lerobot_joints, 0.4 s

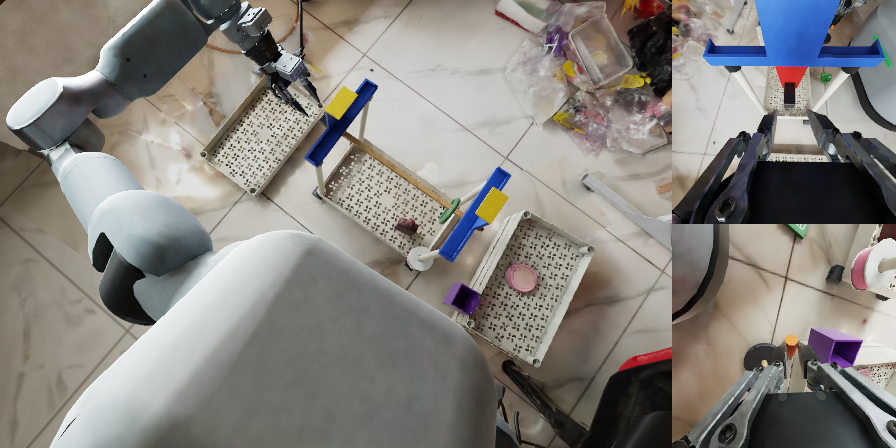R joints -117 36 20 127 -53 -27 -41, 134 -275 142, 26 3 -97, 95 18 26, 16. L joints 38 -25 -3 -84 -21 0 85, 409 280 354, -4 -69 -72, -100 6 0, 42. Camera 91 18 1181, 14 8 -99, 52 -85 0
{"right_j1.pos": -117.4, "right_j2.pos": 35.7, "right_j3.pos": 19.8, "right_j4.pos": 127.5, "right_j5.pos": -53.0, "right_j6.pos": -26.8, "right_j7.pos": -41.0, "right_grip.pos": 16, "left_j1.pos": 38.3, "left_j2.pos": -24.9, "left_j3.pos": -2.7, "left_j4.pos": -84.0, "left_j5.pos": -21.4, "left_j6.pos": -0.3, "left_j7.pos": 85.4, "left_grip.pos": 41}

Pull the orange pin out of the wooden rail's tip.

{"right_j1.pos": -91.1, "right_j2.pos": 51.8, "right_j3.pos": -4.4, "right_j4.pos": 116.4, "right_j5.pos": -85.8, "right_j6.pos": -32.1, "right_j7.pos": -70.9, "right_grip.pos": 0, "left_j1.pos": 32.7, "left_j2.pos": -23.0, "left_j3.pos": 5.1, "left_j4.pos": -84.1, "left_j5.pos": -24.5, "left_j6.pos": -1.4, "left_j7.pos": 83.5, "left_grip.pos": 42}
